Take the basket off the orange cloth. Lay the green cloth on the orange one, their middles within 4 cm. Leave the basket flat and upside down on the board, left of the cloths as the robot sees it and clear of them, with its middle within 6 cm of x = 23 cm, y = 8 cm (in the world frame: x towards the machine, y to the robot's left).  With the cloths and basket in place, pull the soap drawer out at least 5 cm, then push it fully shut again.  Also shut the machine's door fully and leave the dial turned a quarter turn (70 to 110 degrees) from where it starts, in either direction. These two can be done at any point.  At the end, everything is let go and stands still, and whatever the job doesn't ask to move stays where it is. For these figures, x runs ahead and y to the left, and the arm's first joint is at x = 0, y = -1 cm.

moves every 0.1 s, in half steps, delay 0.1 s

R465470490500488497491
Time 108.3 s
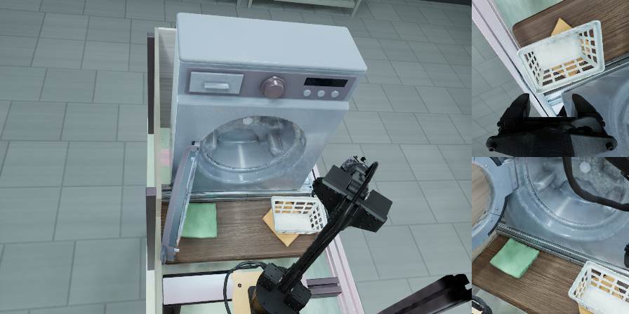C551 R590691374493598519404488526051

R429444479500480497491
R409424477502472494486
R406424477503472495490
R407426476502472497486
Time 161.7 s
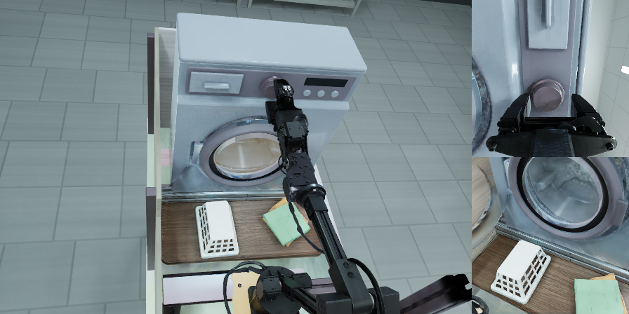C551 R541621385484493598499400493050

R436502462506498502493
R419502472502490501495
R415502479497490500491
R420502485490494500492
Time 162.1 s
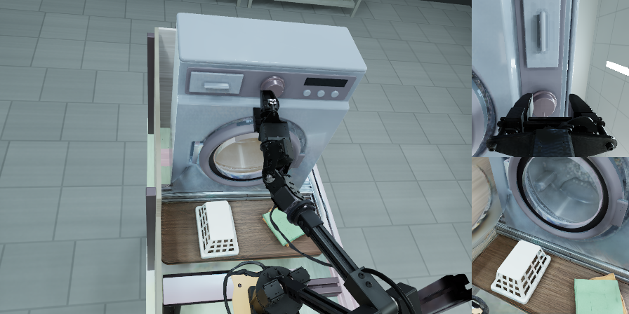C551 R532621378487486598500401486042

R423500487490492500495
R442498488496494499500
R457500502496496499494
R464500509496496499495
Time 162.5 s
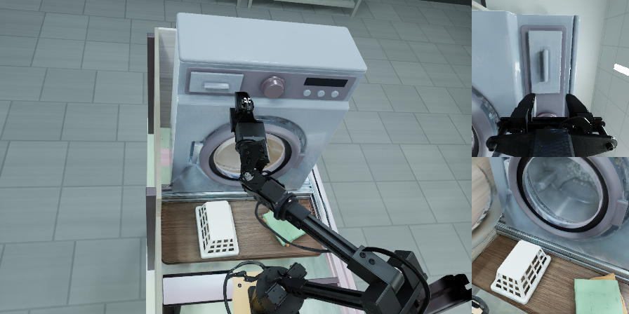C551 R521621376486492599500400492034

R472498512496498499500
R476498510496500499500
R480498508
R481500506497498500500
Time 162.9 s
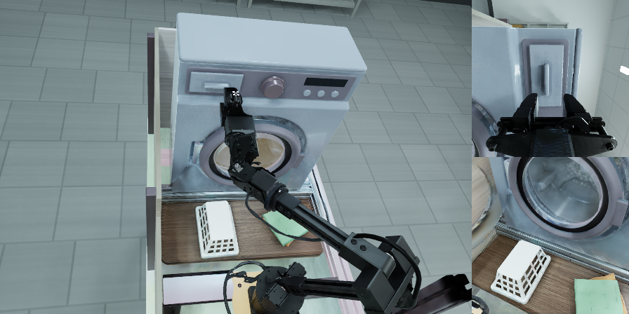C551 R516621378486496599499400496031

R483500507
R483498507497500500500
R482498505
R489498502
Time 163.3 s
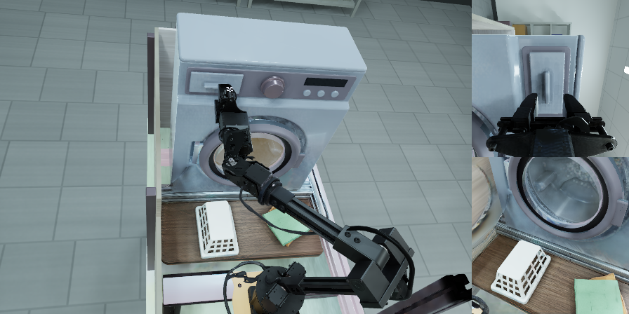C551 R514621380486499599499400499031

R493498500
hold
hold
R495500507
R495498511
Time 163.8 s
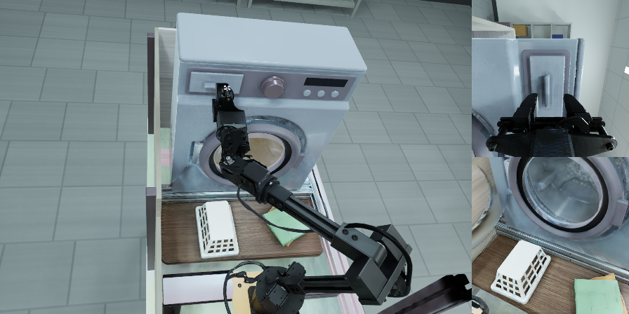C551 R513621380486499599499400499031

R497500515
R498500513
R497500515
R497498515
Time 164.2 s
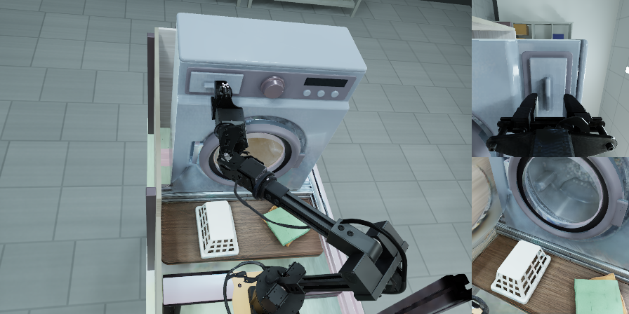C551 R512621382487500599499400500031

R499500512
R499500512
R497498515
R498498513
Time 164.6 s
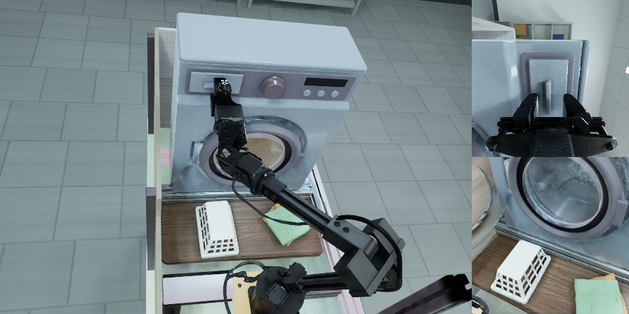C551 R512621384486500599499400499031

R498498513
R498498516
R499500512
R500500500
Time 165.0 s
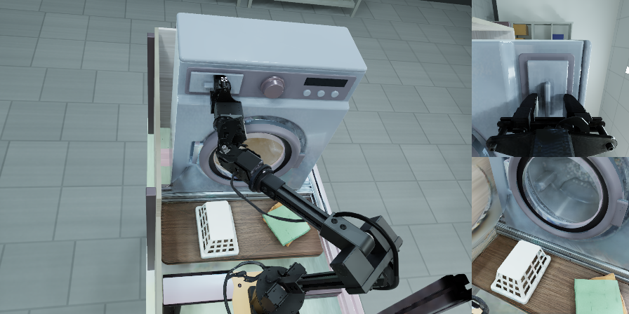C551 R512621386486500599499400499031

R500500500
R500502500
R501500498
hold
R498498499500500500489
R497496498500498500489
R497498498500498500474
R501496498500498500479
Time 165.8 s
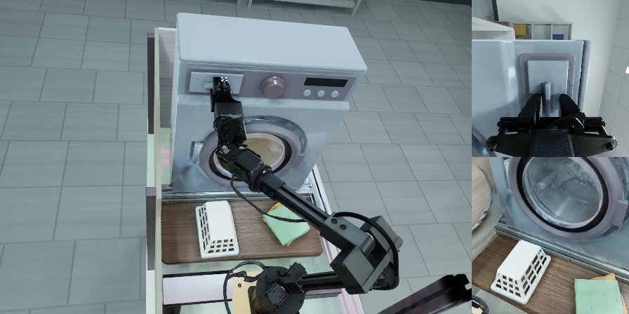C551 R512621386487500599499400500015

R500496500502498501491
R497496500503498500494
R496498499500498500494
R498496499502498501494
R500496486
R502498472
R506498457
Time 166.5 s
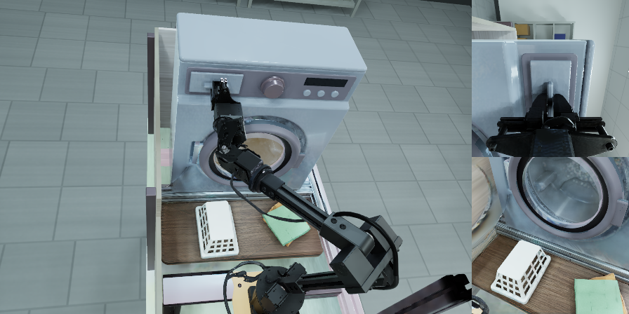C551 R512622385487501599499400501007

R503496451
R502496455
R501496471
R500494476
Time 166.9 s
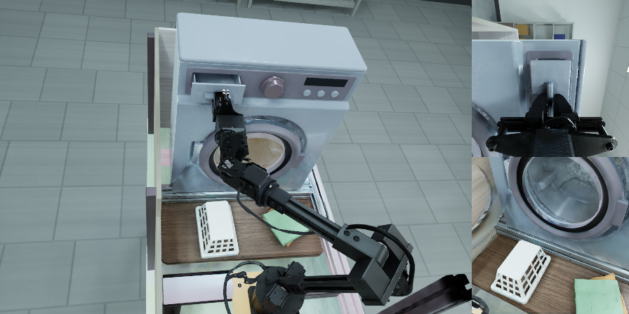C551 R513622378486501599499400501007

R500496476
R501496474
R500498476
R501496478
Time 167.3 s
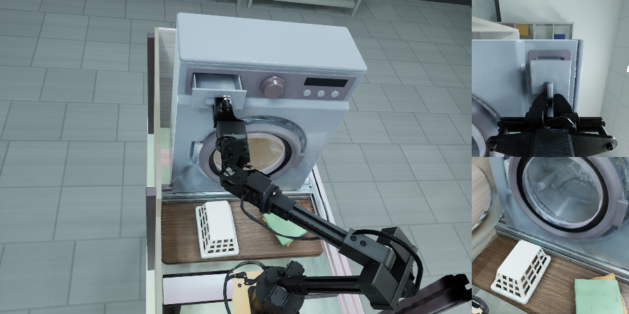C551 R513622374486501599499400501007

R499496480
R498498479
R500498483
R498498489
